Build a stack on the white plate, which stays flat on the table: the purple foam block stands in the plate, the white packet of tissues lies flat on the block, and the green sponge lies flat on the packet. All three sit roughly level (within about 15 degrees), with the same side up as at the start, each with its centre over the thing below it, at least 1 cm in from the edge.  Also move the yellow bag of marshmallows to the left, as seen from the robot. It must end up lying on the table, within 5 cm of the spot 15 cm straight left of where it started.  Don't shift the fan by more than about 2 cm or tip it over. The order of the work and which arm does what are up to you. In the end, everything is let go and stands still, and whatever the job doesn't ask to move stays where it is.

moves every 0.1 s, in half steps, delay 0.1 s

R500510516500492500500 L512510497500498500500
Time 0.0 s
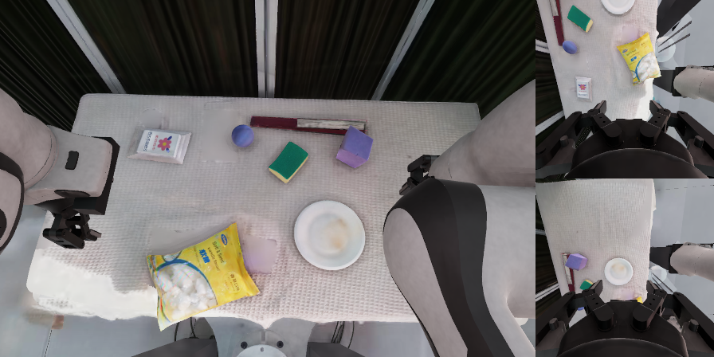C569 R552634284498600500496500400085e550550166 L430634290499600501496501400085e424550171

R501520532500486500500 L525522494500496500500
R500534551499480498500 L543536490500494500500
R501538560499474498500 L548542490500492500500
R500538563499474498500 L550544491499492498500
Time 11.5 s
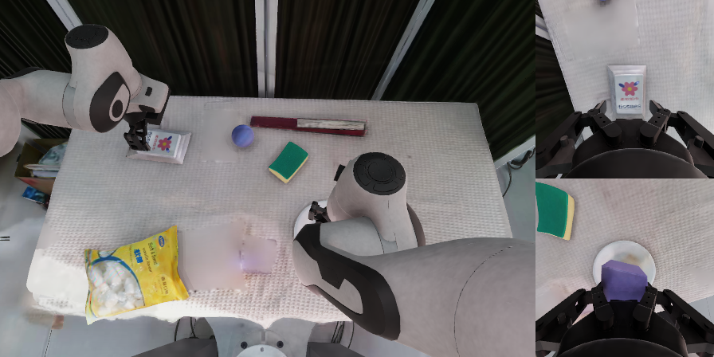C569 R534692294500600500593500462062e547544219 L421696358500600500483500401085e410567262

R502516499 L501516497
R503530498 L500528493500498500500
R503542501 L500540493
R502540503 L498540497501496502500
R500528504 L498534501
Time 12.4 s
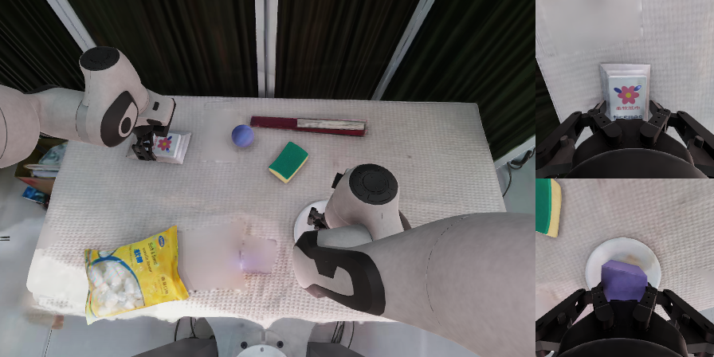C569 R535701294500600500593500463066e546547229 L421708357500600500485500401085e409572267

R500504500500502500516 L499504503500498500460
R499502503500500500507 L498500501500500500460
L500500500500500500460
R499484503 L499500498500500500460
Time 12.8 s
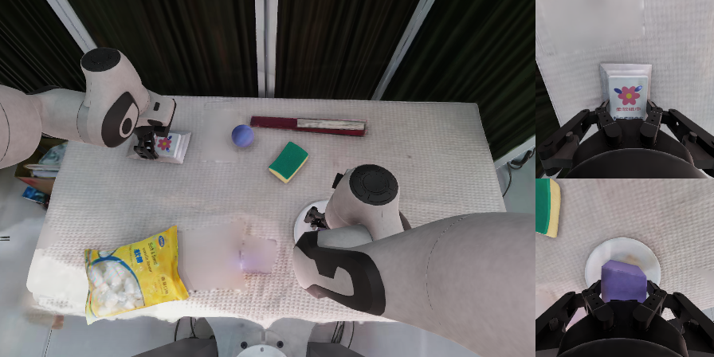C569 R535701294500600500593500462085e546546228 L421709357500600500486500401067e409573267

R501468502 L499500498500500500460
R500444500 L499500498500500500460
R501434497
R514436492 L502482499
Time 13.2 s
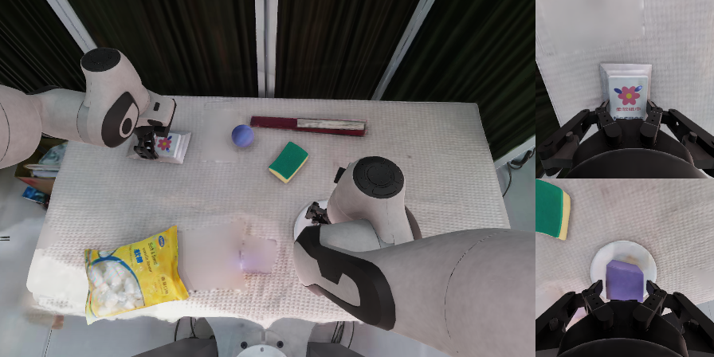C569 R535693294500600500593500462085e547544220 L421709357500600500486500401067e409572267

R528442488 L502464499
R545456482 L519446489
R551464481 L536444478
R558470479 L551456469
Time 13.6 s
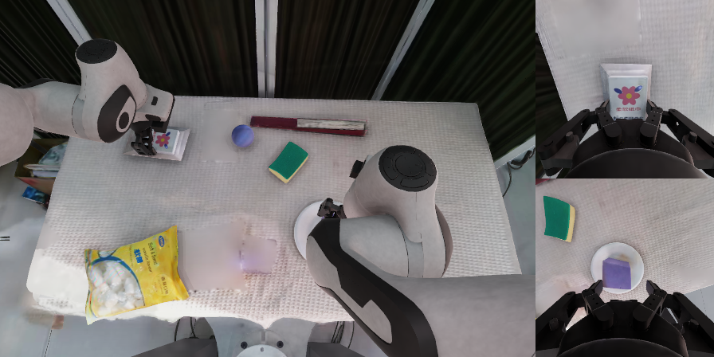C569 R541682292500600500593500462085e550542205 L423702356499600500486500401067e410568264

R560472480 L554464470
R561476477 L556472469
R561478477 L558472468
R561480477 L558474468
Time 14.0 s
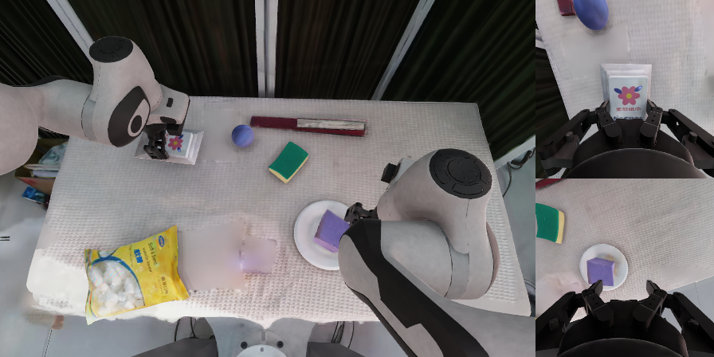C569 R553677287500600500593500462085e552542195 L434695350500600500486500401067e415562258

R562480479 L558476468
R562484479 L559480467
R562484479 L559480467
R564484478 L559480467
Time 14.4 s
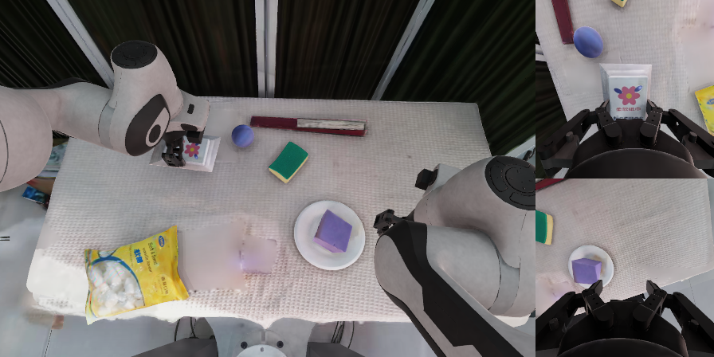C569 R566673283500600500593500462085e552543187 L446691343500600500486500401067e420557253

R563484476 L559480467
R559484478 L559482467
R556486480 L560482468
R549486484 L559484467
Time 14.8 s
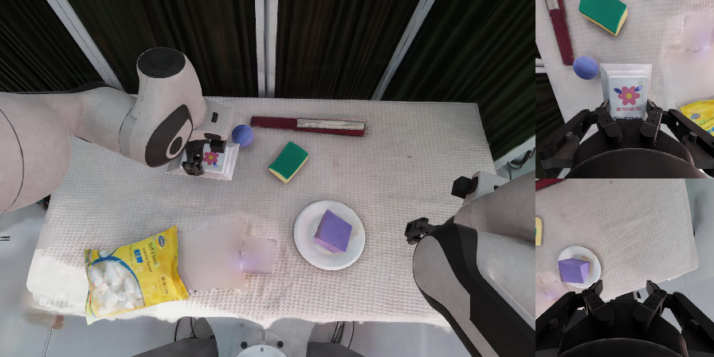C569 R579670279500600500593500462085e552544182 L459687336500600500486500401067e425554248

R545488485 L558484465
R532488488 L559484467
R526488489 L559484467
R513492494 L559486467
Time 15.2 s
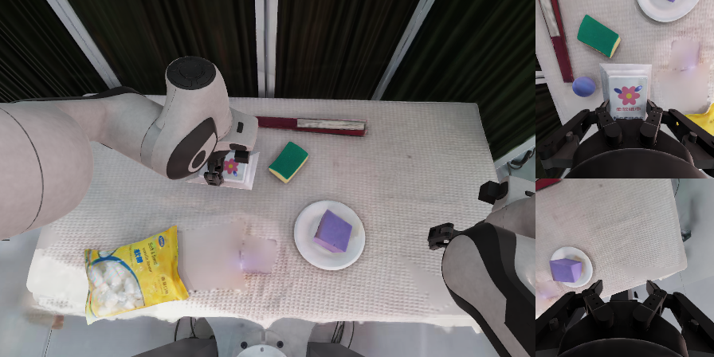C569 R587667276500600500593500462085e552545179 L471684329500600500486500401067e429552244

R506498499 L561488466
L559486467
L559486467
L559488467
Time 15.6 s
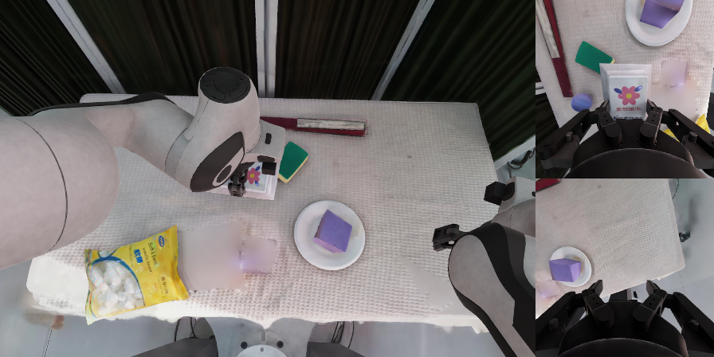C569 R588666276500600500593500462085e551545178 L484682322500600500486500401067e432551242

L561490466
L561490466
L559488467
L560488468
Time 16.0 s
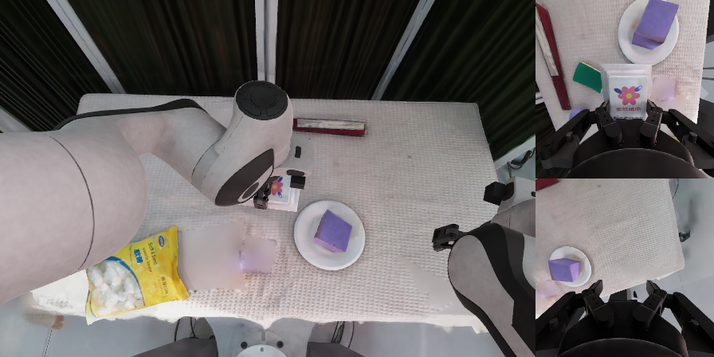C569 R588666276500600500593500463085e552545179 L496680315500600500486500401067e436550240

L560492468
L562494467
L560496468
L560496468
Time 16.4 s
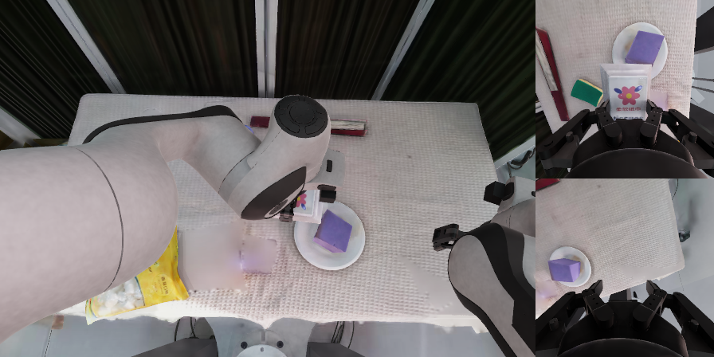C569 R588667276500600500593500463085e552545179 L509679308500600500486500401067e439550239

L561496470
L563498469
L560500471
L536500483
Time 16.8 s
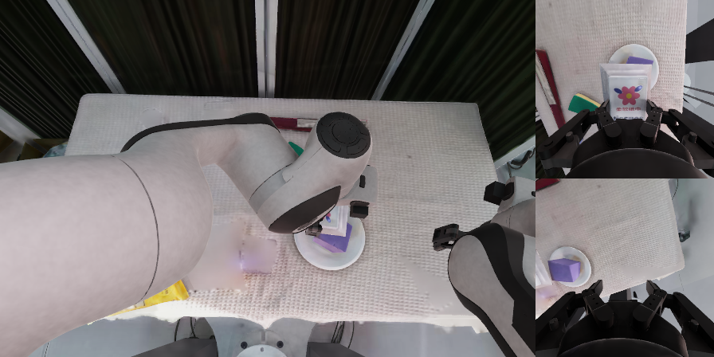C569 R588667276500600500593500463085e552545179 L522679301500600500486500401067e443552240

L529502487
L529504487
L537504480
L530504484
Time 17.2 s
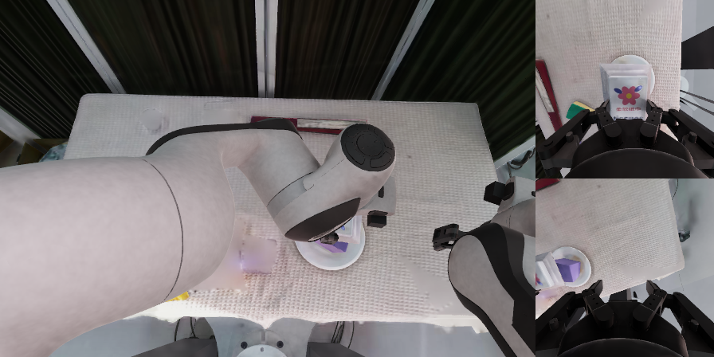C569 R588667276500600500593500463085e552545179 L528679297500600500486500401067e445553242

L519504493
Re509502495 L516506495
Re510502494 L516506495
L512502497
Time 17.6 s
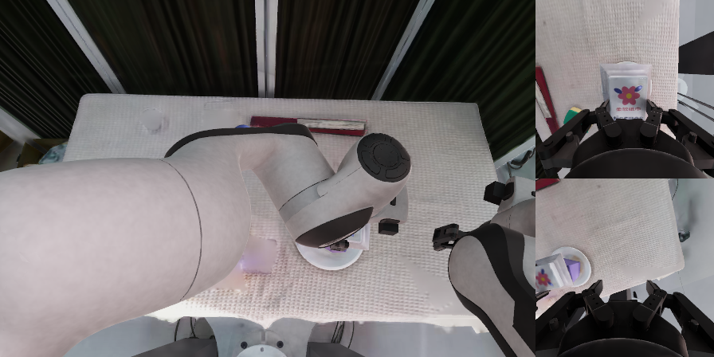C569 R588667276500600500593500463085e552545179 L532681295500600500486500401067e447554243

L509504499
L508510498
L511512498
L509508499
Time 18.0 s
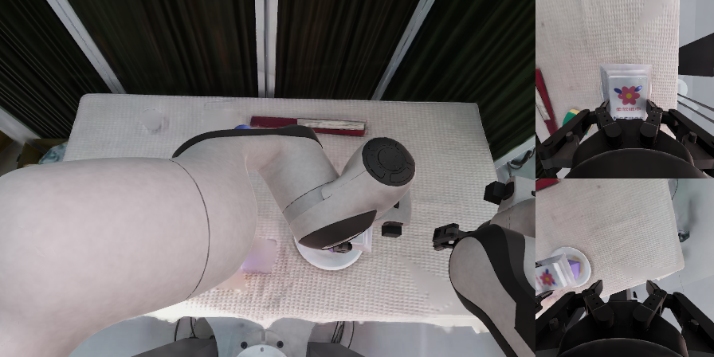C569 R588667276500600500593500462085e553545178 L534682294500600500486500401067e448555244

L505500501
hold
hold
hold
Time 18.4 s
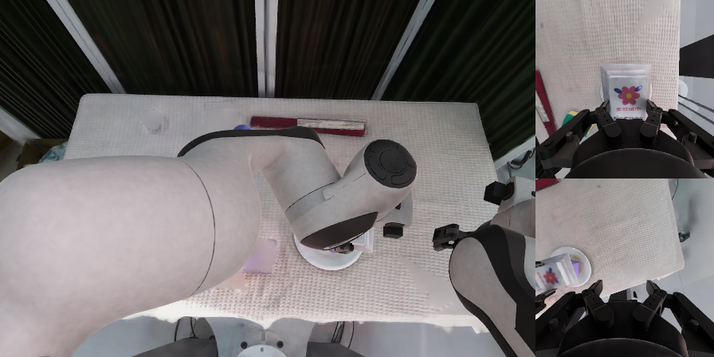C569 R588667276500600500593500462085e553545178 L535683294500600500486500401067e448556245

hold
L500514500
L501528497
L503536498
L503532501
L502522503
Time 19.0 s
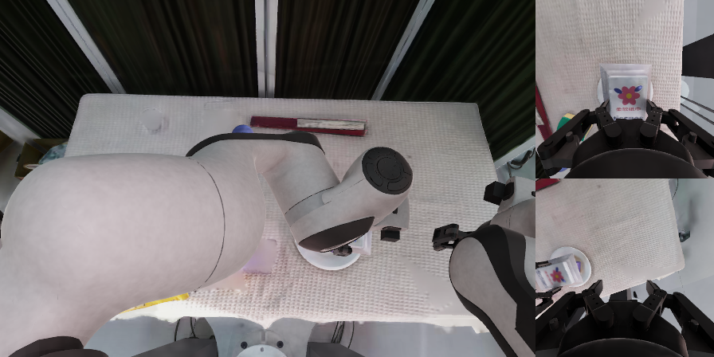C569 R588667276500600500593500462085e553545178 L535688293499600500486500401067e450558247

L503516501
L504512500500500500518
L503506501500500500518
L501502502499500498518
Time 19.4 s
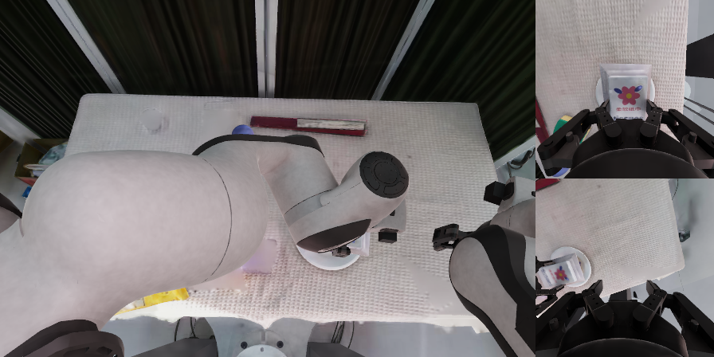C569 R588667276500600500593500463085e553545178 L535690293499600500486500401070e451559249

L500502500499500498512
hold
hold
L502484499
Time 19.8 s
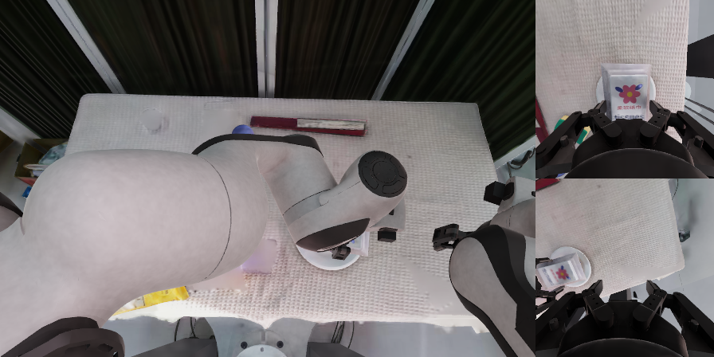C569 R588667276500600500593500463085e553545178 L535691294500600500486500401085e450559248

L500466500
L493448511501494502500
L486442520501488502500
L479456538500478500500
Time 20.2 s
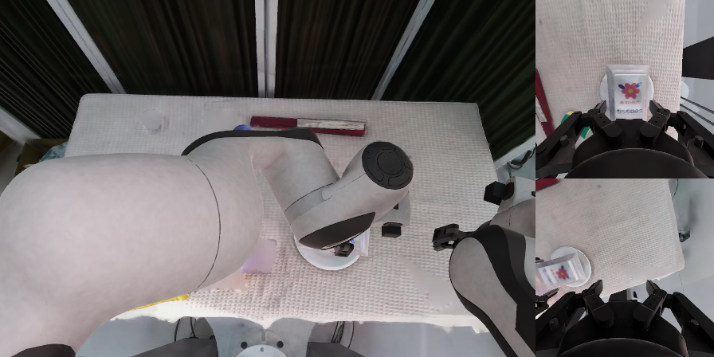C569 R588667276500600500593500463085e553545178 L534683295500600500489500401085e449556246

L473472549500472500500
L470488555498470501500
L472492554498470501500
L473498556500470500500
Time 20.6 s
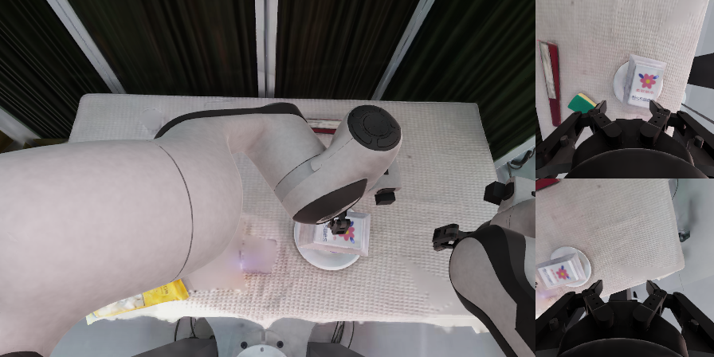C569 R588667276500600500593500463085e553545178 L529678305500600500510500400085e446555245

L472504559500470500500
L473510556500472500500
L474510558500472500500
L473512556500470500500
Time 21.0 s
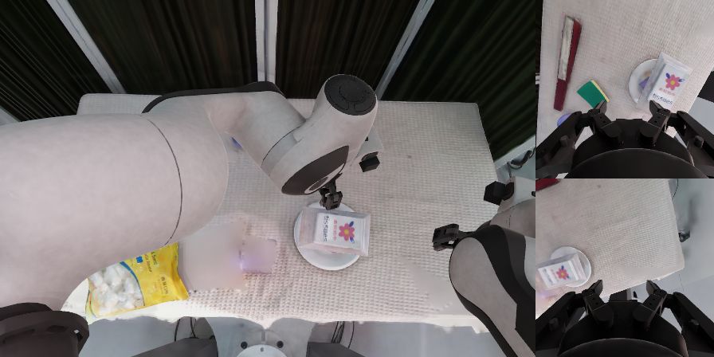C569 R588667276500600500593500463085e553545178 L523679318500600500531500405085e445557249

L473514556500470500500
L475520555498470501500
L475524555498470501500
L476526554501470502500
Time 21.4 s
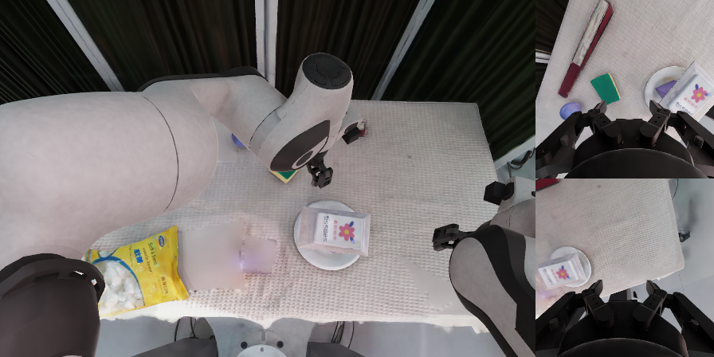C569 R588667276500600500593500463085e553545178 L517682329500600499552499415085e445561254

L479526550501472502500
L488516531501484502500
L491518524500488500500
L489518521500484500500
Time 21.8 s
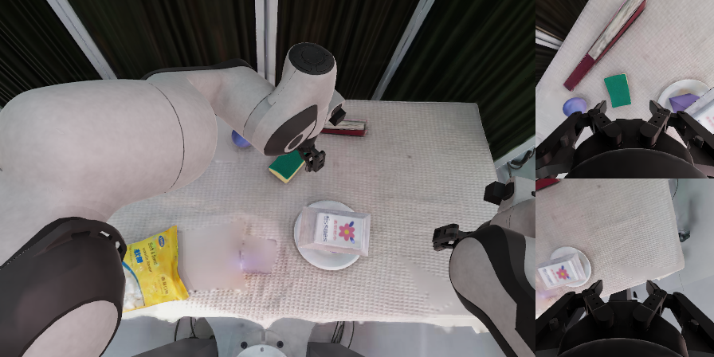C569 R588667276500600500593500463085e553545178 L513687338500600499566499425085e446566259

L488522526500484500500
L492522521500488500500
L498516513501490502500
L498512508501492502500
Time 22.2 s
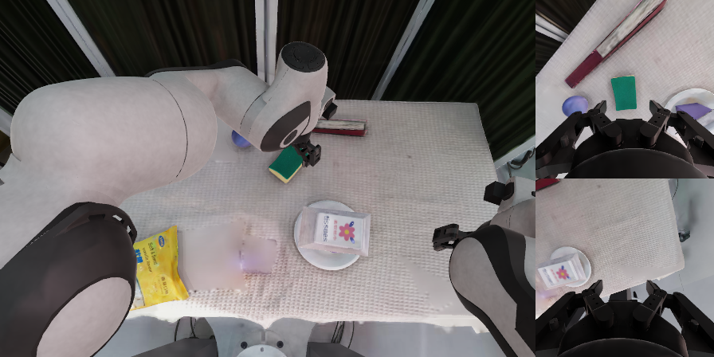C569 R588667276500600500593500463085e553545178 L511691342500600499573499432085e446568262

L496512509503494501500
L495508508
L498512504500496500500
L499512503500494500500
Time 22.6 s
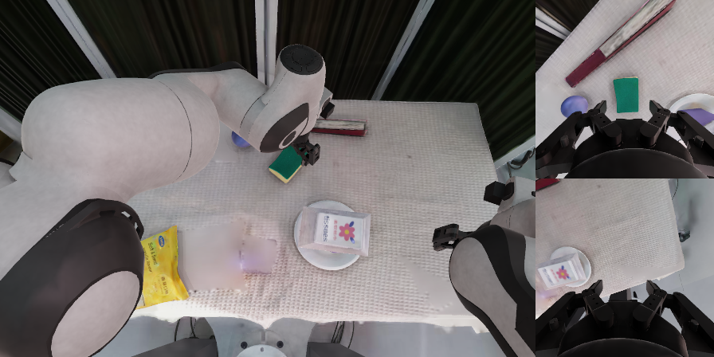C569 R588667276500600500593500463085e553545178 L510693343500600500576500435085e447570263

L500514504500492500500
L500508504
hold
hold
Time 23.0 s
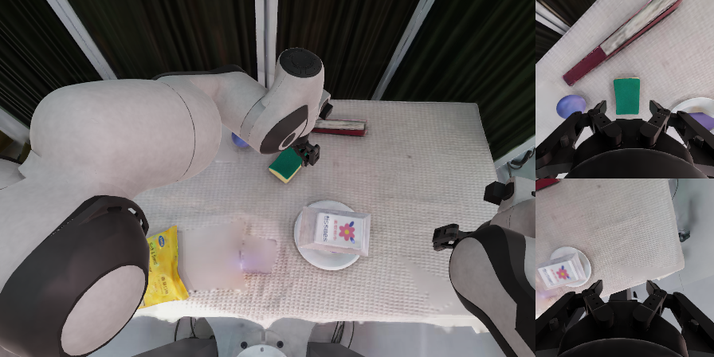C569 R588667276500600500593500463085e553545178 L510695343500600499578499438085e447571264

hold
hold
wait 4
L497514499
L496528498
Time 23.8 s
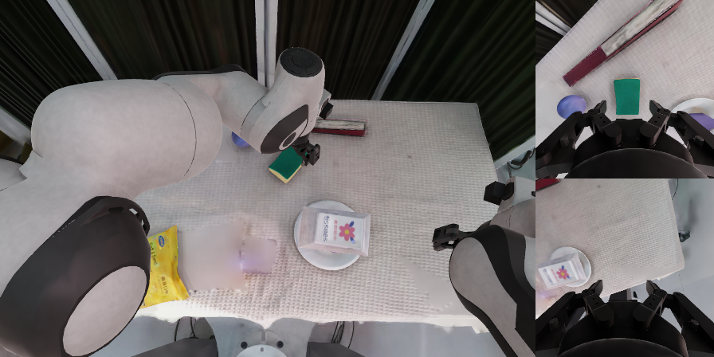C569 R588667276500600500593500463085e553545178 L510695343500600500578500438085e448571264

L497542499500498500500
L501542502
L502534503
L502530503
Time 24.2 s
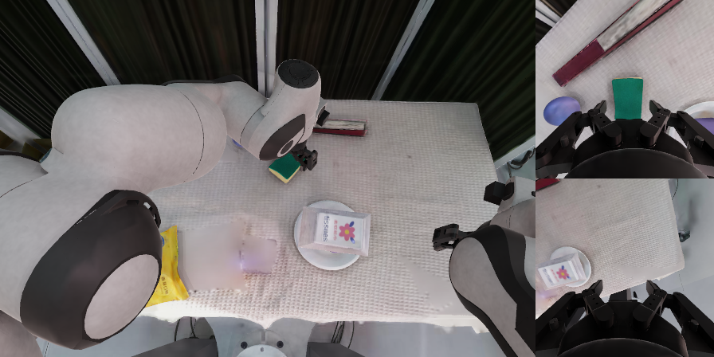C569 R588667276500600500593500463085e553545178 L509703343500600499579499439085e449574266

L499524503
L499520503
L501510502502498499460
L501506502503498501460
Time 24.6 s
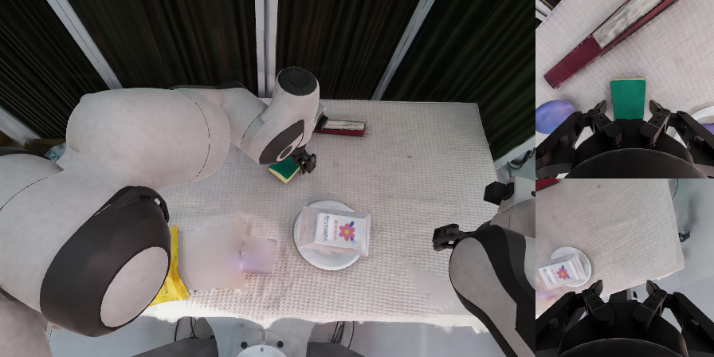C569 R588667276500600500593500463085e553545178 L509707343500600499579499439083e450576268

L501504502501500502460
L501502502500500500460
L501502502500500500460
L500502500500500500460
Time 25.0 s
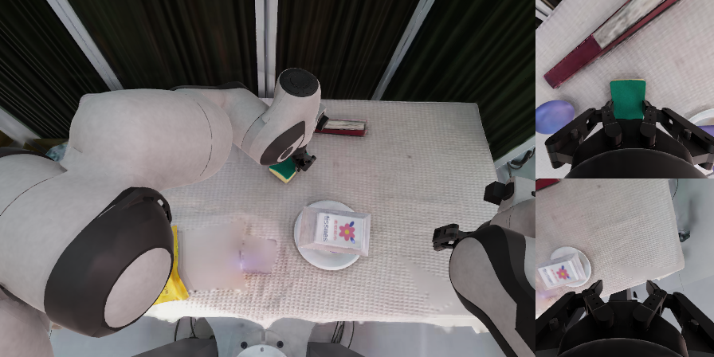C569 R588667276500600500593500463085e553545178 L510707343500600500579500439050e450577268

L500504500500502500460
L500502500500500500460
L500502500500500500460
hold
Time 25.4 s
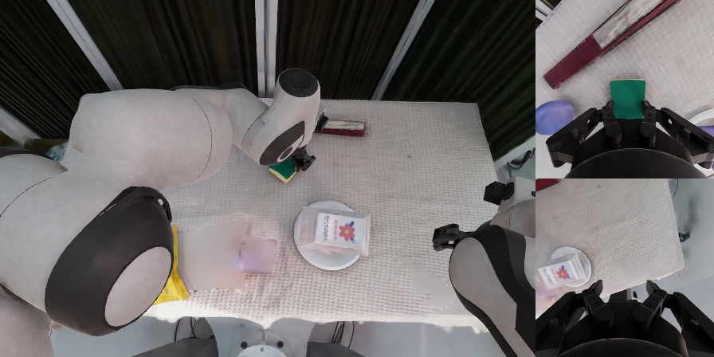C569 R588667276500600500593500463085e553545178 L510708343500600500579500439049e450576268

L500482500
L500464500
L504442491
L506434480
L513440464
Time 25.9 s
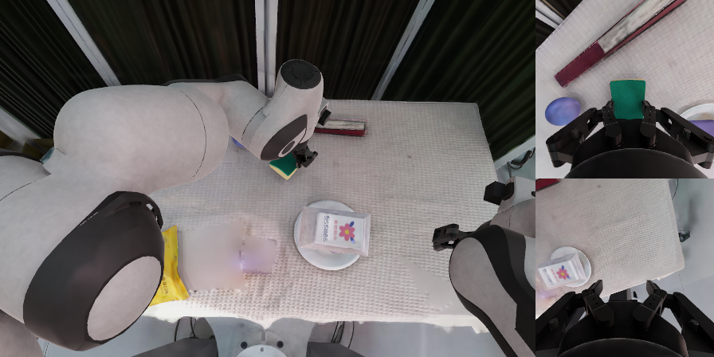C569 R588667276500600500593500463085e553545178 L510700343500600500579500439049e449573265

L517446459
L520454453
L522456452
L522460447
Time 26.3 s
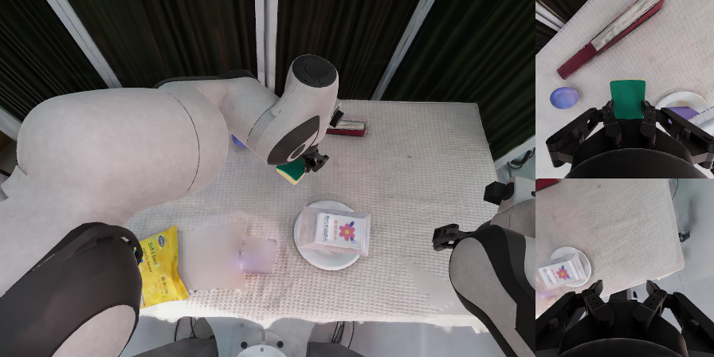C569 R588667276500600500593500463085e553545178 L515690334500600500579500439049e448565258

L524462446
L525464445
L525466445
L523470444
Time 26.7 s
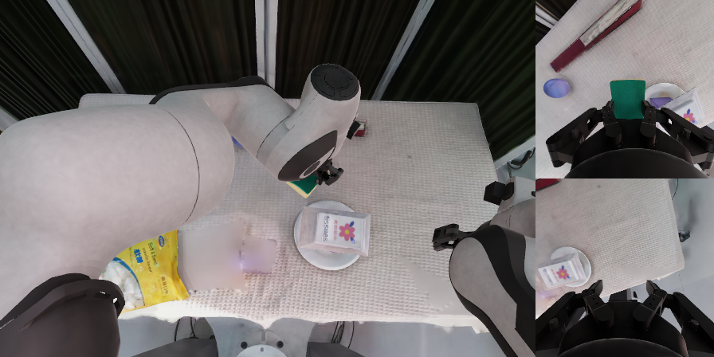C569 R588667276500600500593500463085e553545178 L520682323500600500579500439049e449559250

L524472443
L526474442
L526474442
L525478441
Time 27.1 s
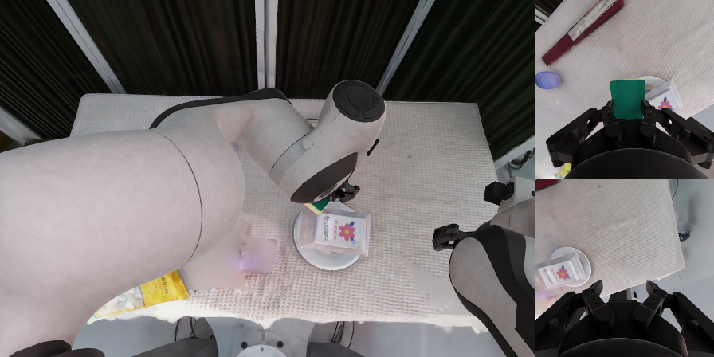C569 R588667276500600500593500463085e553545178 L526677312500600500579500439049e449555244

L524482443
L514490466
L511492472
L510494473
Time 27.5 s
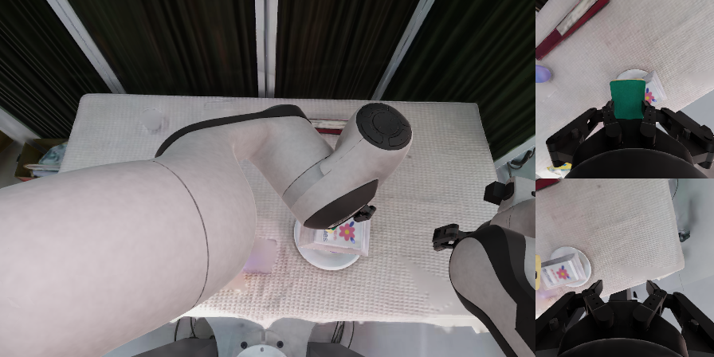C569 R588667276500600500593500463085e553545178 L531674302500600500579500439049e449553239

L516494465
L514494468
L508500481
L503502486
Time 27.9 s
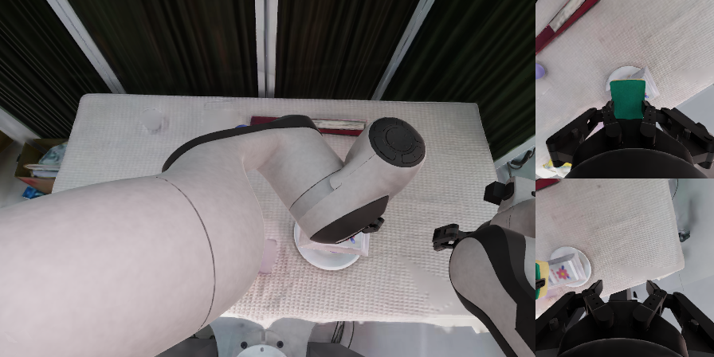C569 R588667276500600500593500463085e553545178 L534674297499600500579500439049e450552237

L505500485
L504498488
L504502491
L503506493
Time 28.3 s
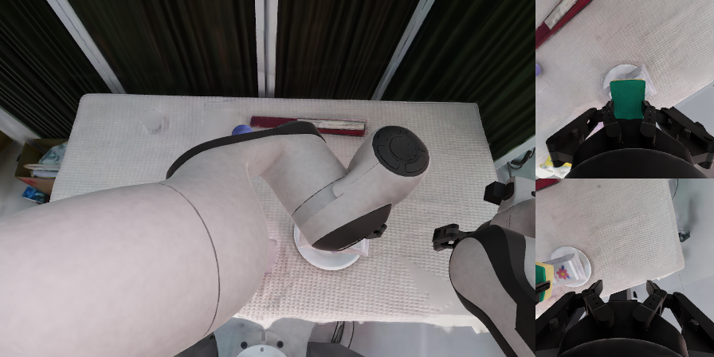C569 R588667276500600500593500463085e553545178 L535675294499600500579500439049e450552236

L503510493
L502506496
hold
hold
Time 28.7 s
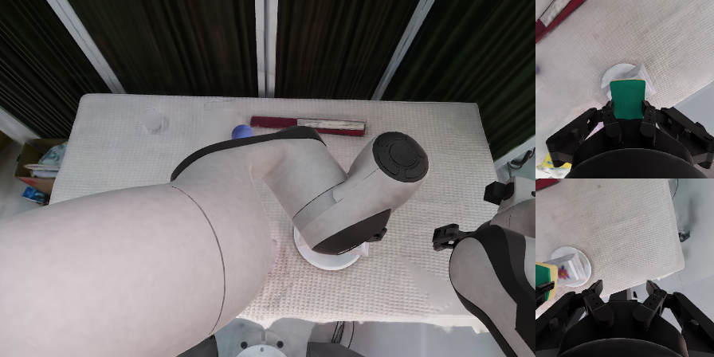C569 R588667276500600500593500463085e553545178 L535676293500600499579500439049e451552237

hold
L499512503
L499526503
L501536502
L503534501
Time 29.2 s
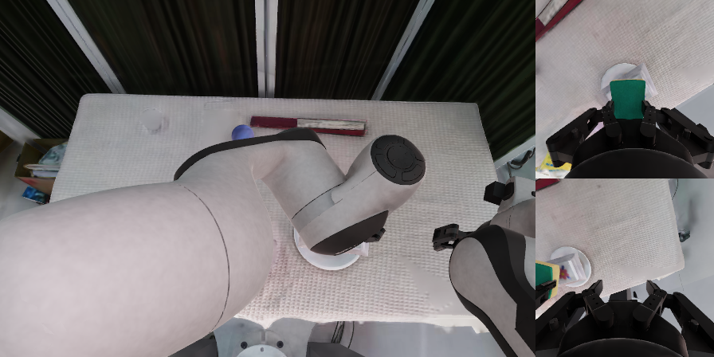C569 R588667276500600500593500463085e553545178 L535679293499600500579500439049e451553238

L501522502
L501516502
L501508502500500500536
L501506502500500500536
